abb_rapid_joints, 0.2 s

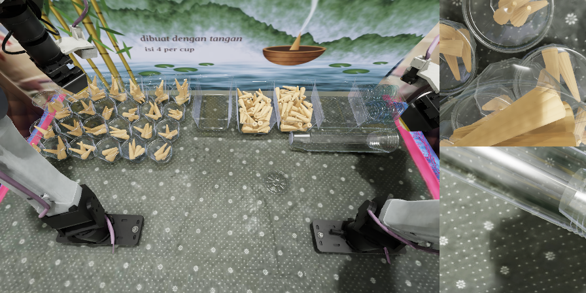R joints -31 73 70 -79 -12 -56, 211 -395 193, 23 11 -97, 44 -90 0, 19. L joints 17 103 97 -78 -3 53, 335 419 183, 9 7 -99, -59 -80 -11, 68. Camera -81 4 552, 52 3 -85, 3 -100 -2
T_ROB_R: MoveAbsJ [-30.9,73.2,70.0,-78.7,-12.4,-56.0], vmax, fine, tool0;
T_ROB_R: g_MoveTo 19.0;
T_ROB_L: MoveAbsJ [16.9,102.6,97.1,-78.2,-2.5,53.3], vmax, fine, tool0;
T_ROB_L: g_MoveTo 68.4;

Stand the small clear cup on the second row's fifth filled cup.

T_ROB_R: g_MoveTo 19.8;
T_ROB_L: MoveAbsJ [21.7,108.6,104.0,-78.0,-1.1,61.6], vmax, fine, tool0;
T_ROB_L: g_MoveTo 66.6;
